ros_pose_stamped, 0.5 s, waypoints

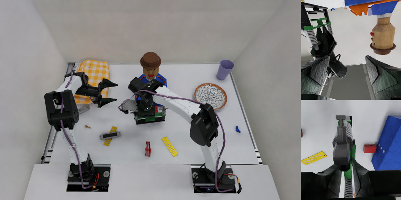R 274 15 123, 0 25 -97, 99 14 3, 20. L 382 194 169, 6 -91 -40, 99 0 14, 84. Camera -139 -17 935, 53 2 -85, 1 -100 -2
right_pose: {position: {x: 0.2742, y: 0.0154, z: 0.1228}, orientation: {x: -0.650, y: -0.750, z: -0.092, w: 0.083}}
right_gripper: {position: 0.0197}
left_pose: {position: {x: 0.3823, y: 0.1941, z: 0.1688}, orientation: {x: 0.619, y: 0.563, z: -0.343, w: 0.427}}
left_gripper: {position: 0.0836}

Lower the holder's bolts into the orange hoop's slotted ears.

right_pose: {position: {x: 0.1890, y: 0.0549, z: 0.1990}, orientation: {x: -0.273, y: -0.924, z: -0.269, w: 0.019}}
right_gripper: {position: 0.0000}
left_pose: {position: {x: 0.2549, y: 0.1448, z: 0.1943}, orientation: {x: 0.697, y: 0.461, z: -0.402, w: 0.374}}
left_gripper: {position: 0.0843}
